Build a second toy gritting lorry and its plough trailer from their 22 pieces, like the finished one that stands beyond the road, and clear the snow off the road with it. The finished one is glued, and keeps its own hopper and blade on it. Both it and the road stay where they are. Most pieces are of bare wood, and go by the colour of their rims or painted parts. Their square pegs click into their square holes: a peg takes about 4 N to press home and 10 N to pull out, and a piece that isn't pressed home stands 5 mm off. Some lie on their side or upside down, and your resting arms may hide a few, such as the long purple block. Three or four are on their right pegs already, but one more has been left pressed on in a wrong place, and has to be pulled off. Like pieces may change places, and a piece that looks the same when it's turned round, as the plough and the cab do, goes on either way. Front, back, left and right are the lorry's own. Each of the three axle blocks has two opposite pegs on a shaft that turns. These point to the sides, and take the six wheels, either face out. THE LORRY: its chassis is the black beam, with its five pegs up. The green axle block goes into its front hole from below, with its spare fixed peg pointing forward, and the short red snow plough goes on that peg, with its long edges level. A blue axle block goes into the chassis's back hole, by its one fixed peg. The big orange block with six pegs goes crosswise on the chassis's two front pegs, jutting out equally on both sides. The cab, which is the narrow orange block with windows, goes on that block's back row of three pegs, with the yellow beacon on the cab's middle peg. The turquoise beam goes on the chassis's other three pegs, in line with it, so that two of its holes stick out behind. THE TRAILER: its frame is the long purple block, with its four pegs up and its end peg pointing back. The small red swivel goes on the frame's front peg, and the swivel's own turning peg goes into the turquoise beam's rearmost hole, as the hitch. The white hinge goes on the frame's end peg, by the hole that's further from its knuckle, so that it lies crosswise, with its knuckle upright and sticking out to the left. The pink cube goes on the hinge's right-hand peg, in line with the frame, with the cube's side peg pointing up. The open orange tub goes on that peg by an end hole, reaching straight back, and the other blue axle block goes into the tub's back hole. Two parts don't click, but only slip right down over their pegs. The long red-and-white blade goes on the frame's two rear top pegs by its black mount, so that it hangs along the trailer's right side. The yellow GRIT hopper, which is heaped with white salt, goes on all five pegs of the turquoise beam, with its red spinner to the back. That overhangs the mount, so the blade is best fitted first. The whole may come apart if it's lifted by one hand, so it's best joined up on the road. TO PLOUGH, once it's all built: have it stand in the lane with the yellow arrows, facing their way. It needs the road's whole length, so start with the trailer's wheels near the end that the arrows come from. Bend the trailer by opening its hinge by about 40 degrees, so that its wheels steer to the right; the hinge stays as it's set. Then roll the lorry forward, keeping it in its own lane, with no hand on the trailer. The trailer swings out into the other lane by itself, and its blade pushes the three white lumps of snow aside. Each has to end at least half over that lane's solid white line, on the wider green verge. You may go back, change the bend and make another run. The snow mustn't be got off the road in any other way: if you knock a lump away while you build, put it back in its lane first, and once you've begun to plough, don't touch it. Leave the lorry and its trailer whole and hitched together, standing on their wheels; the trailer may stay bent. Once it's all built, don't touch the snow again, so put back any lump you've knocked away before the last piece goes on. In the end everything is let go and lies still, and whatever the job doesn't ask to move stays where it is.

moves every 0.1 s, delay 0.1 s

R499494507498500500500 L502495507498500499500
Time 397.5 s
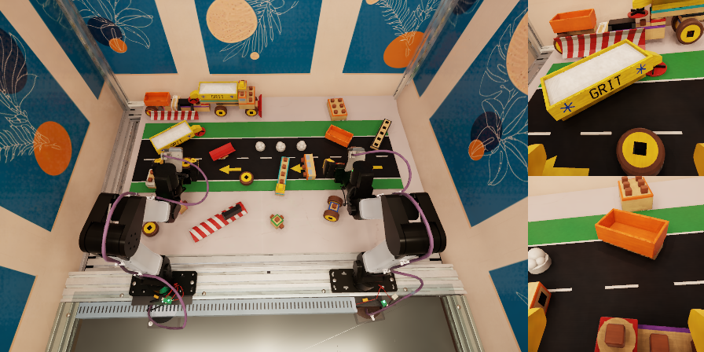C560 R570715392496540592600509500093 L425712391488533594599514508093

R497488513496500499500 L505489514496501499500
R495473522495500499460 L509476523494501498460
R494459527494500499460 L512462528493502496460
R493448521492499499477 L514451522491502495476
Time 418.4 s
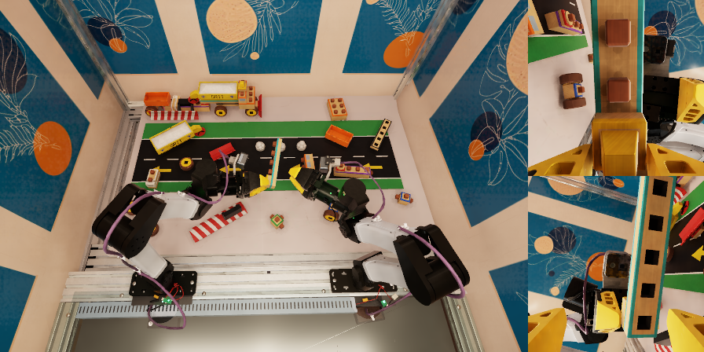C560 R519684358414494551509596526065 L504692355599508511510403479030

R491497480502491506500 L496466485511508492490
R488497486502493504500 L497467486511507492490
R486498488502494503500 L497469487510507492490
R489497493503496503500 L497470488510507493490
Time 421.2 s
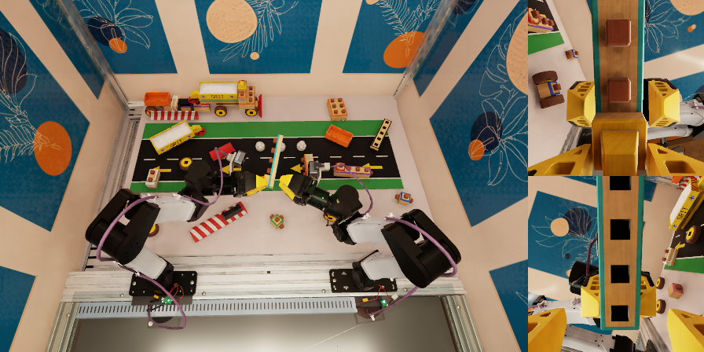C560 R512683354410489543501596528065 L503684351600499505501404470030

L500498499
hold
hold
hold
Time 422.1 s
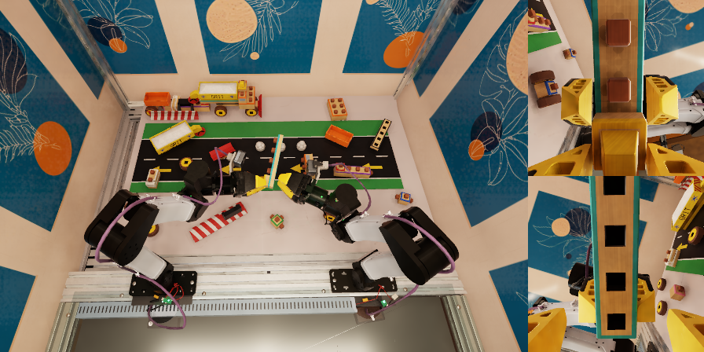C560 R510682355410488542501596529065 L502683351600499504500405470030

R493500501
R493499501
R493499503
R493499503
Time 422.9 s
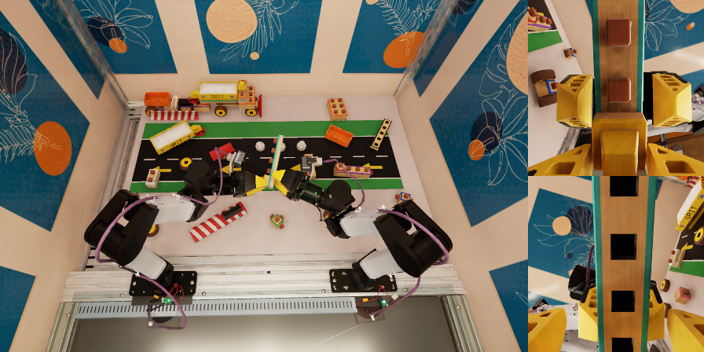C560 R506681356410487541500596529065 L502684351600500504501404471030

R498502501
R499503501
R499503500
R499503500
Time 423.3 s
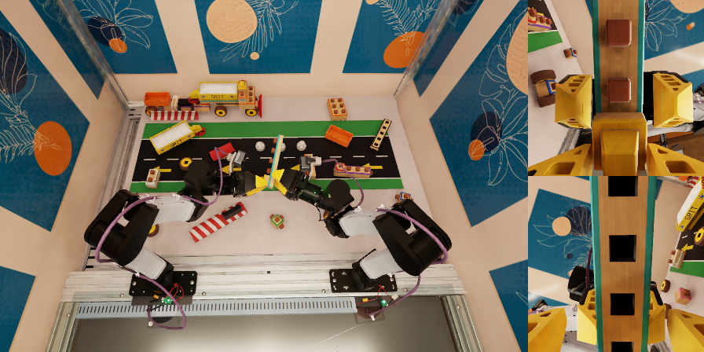C560 R506681356410487541500596529065 L502684351600500504501405470030

hold
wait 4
R500501500501501499460
R500501500501501499460
R500501500500500499460
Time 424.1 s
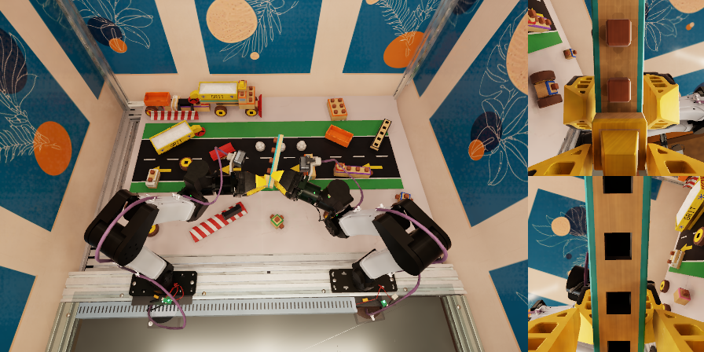C560 R505681357410487541500596529031 L502683351600499504501405470030

R501501499500500500470
R501501499500500500470
R501501499500500500470
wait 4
R503501501500501500490 L497500504500498500490
R505502502500502500490 L495499508501496499490
R508503503500503500490 L492499511501494499490
R510503504500504500490 L489498514501493499490
R510503503500503502490 L488498516501492499490
R512502504501503505490 L486497518502491499490
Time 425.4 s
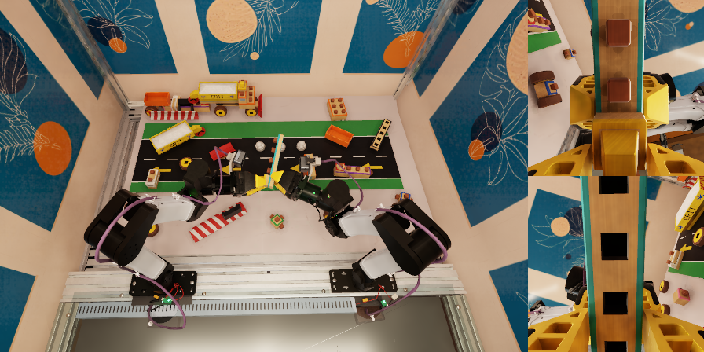C560 R505681357410487541500596530031 L502683351600499504501405470030

R514502504501506506490 L486497518502491499490
R515502503500509505490 L486497518501491499490
R515503504498511500490 L486497518501491499490
R515504506497512495490 L487496519501490498490
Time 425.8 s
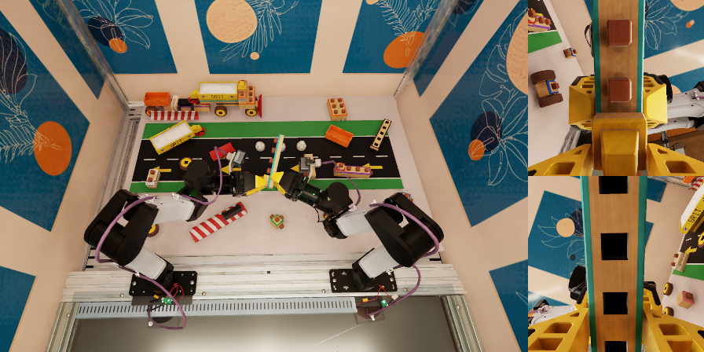C560 R505682356411484542497595531031 L502684351600500503501405469031

R513504506496506492490 L486495520501489498490
R512506506496501490490 L486495521501489498490
R505506502497495494490 L492497513500492498490
R500506498499491498490 L498499505500496499490
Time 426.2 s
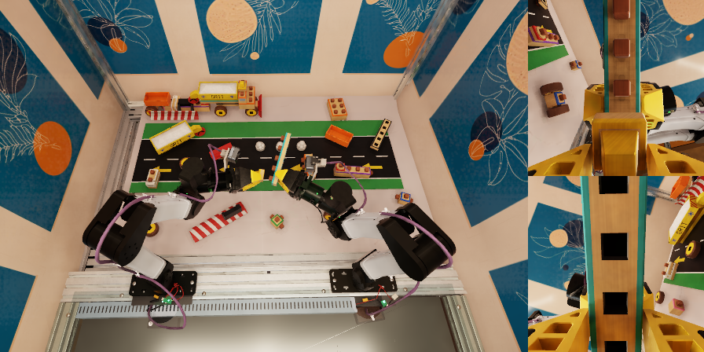C560 R509682359413490549504596528031 L499683356599499511503405468031

R499500497501494502490 L497498505500496499490
R501497497502499506490 L496498506500495499490
R503492497502501505490 L494498508500494498490
R506493498501502502490 L493498510500493498490
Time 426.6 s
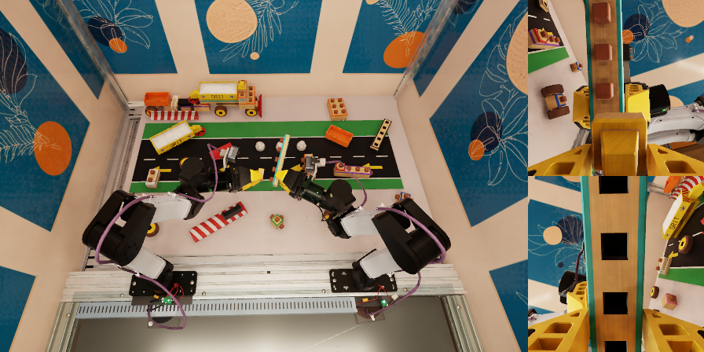C560 R509684359412489546503596529031 L498682356599499512503405468031

R505496498 L494499508500494499490
R505497498 L495500506500496499490
R504499498 L496500504500497499490
R504501499 L497500503500497499490
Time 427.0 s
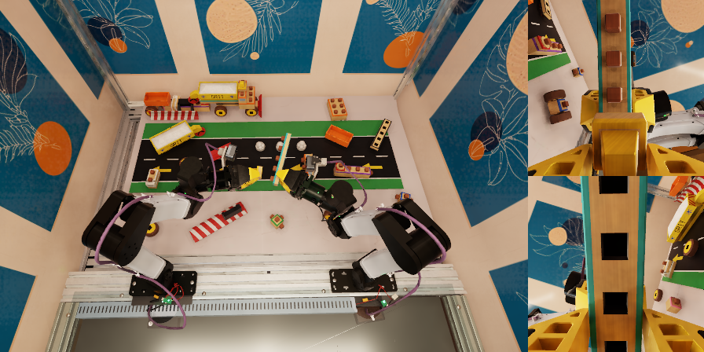C560 R510683359412488547502595530031 L497682358599499514503405468031

R504500499 L498500502500497499490
R504501498 L498500502500497499490
R503501498 L498500502500497499490
R503501498 L498500502500497499490
R504501498 L498500502500497499490
R504500498 L498500502
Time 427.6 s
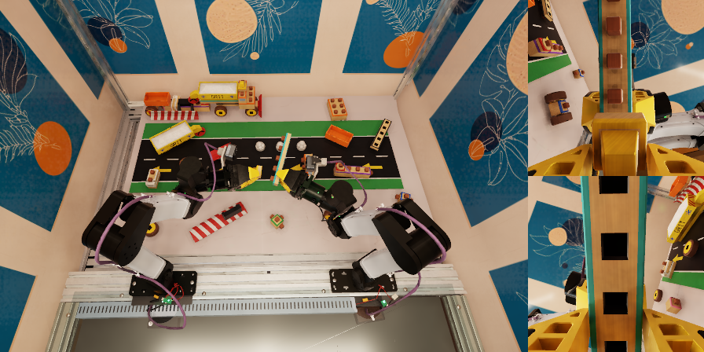C560 R510683359413488547502595530031 L497682358599498515503406467031

R504500498
R504501498 L499502499
R504500498 L499503499
R504500498 L499503499
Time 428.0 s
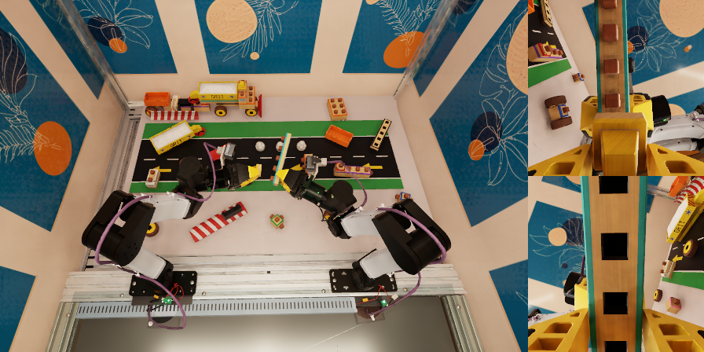C560 R510683359413488547502596530031 L497681359599497517503406466030

R503500498 L499503498
R503500498 L499504498
R504500498 L499504498
R504500498 L499504498
R504500498 L499504498
R504500498 L499504498
R504500498 L499504498
R503501498 L499504498
R501502499 L499504498
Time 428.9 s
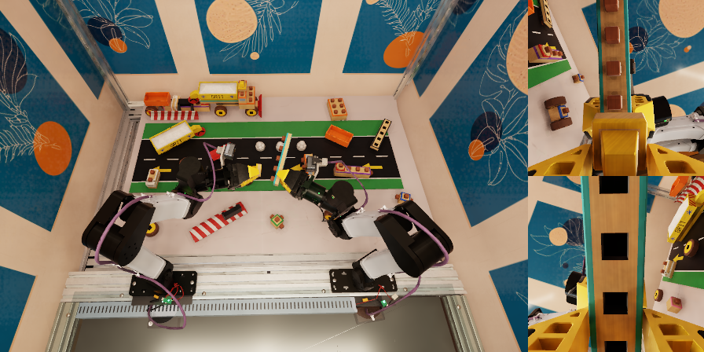C560 R510682359413487547502595530031 L497681359599497517503406466030

R500503500 L499503499
R500502500
hold
hold
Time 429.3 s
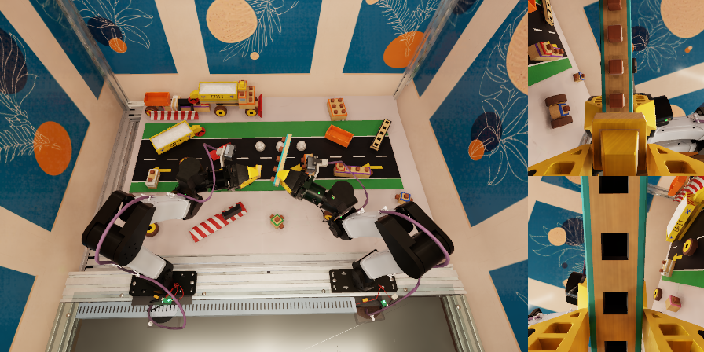C560 R510683359413488547503596529031 L497682359599498517503406467031

R510502499
R518502498
R524505507501505496490
R523507515503508492490
R522513522503510486490
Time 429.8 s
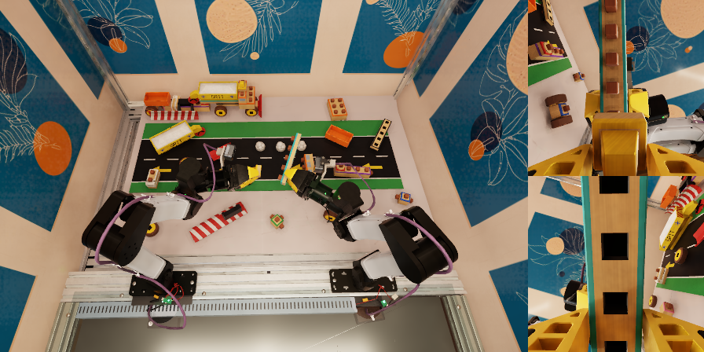C560 R518683362417490555507596529031 L497682359599498517503405468031

R523518526503512482490
R525518528503513480490
R526515530504513479490
R530514530504513477490
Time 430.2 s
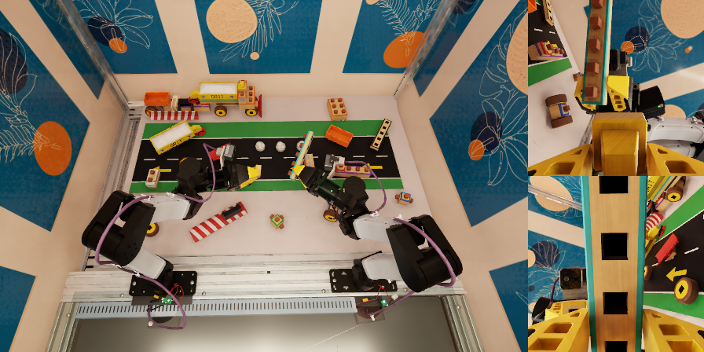C560 R526690369424504565527593526031 L497682359599498517503405468030

R533514529504513476490
R536516525502513476490
R537516522501512475490
R538517518499511475490
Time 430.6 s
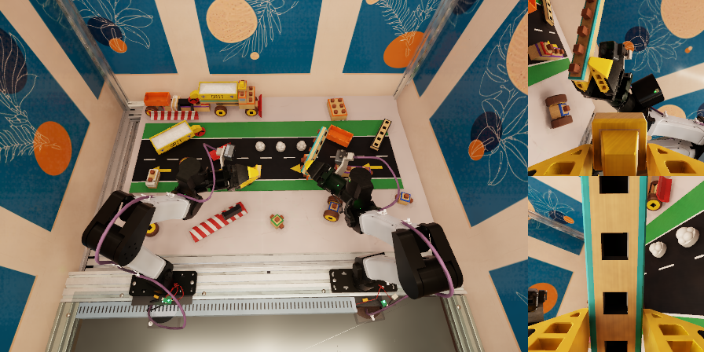C560 R538696376438519576550584520031 L497682359598498517503405468030

R539515515499510474490
R541516510497509474490
R542516507496508474490
R542516503494506474490
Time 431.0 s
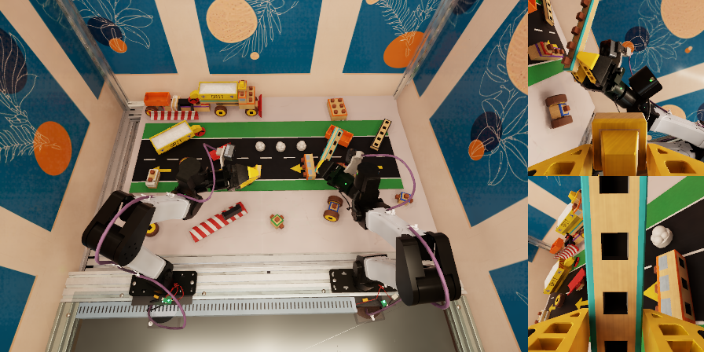C560 R552702379454535581571570510031 L497682359598498517503405468030

R542516500492505474490
R541516494490503474490
R541516490489502475490
R528510491492500482490
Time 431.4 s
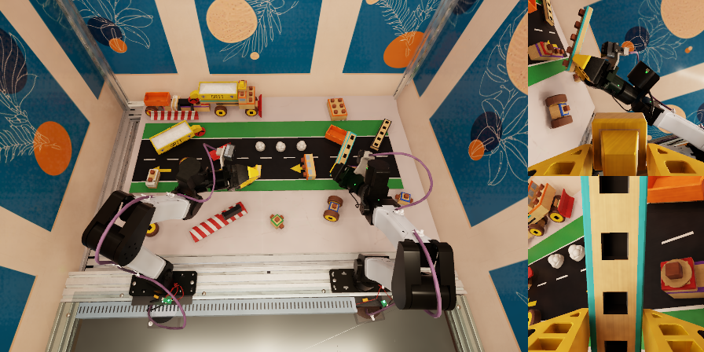C560 R565708377470553580586552498031 L497682359598498517503405468030

R526510488490499483490
R528510484489498482490
R523504489492498485490
R525505484490498485490
